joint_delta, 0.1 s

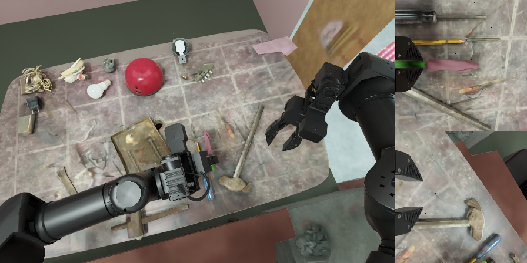R joints -95 -56 129 -37 -39 -76 94, 405 -450 119, -26 20 -95, 60 80 0, 42. L joints -72 6 -87 -89 146 4 67, 408 -228 88, 17 -38 -91, -5 -92 38, 10. Camera 275 -156 774, 33 -8 -94, -24 -97 0

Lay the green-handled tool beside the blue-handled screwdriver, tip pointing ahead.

R500500500500500500500501 L530470497544475488487490
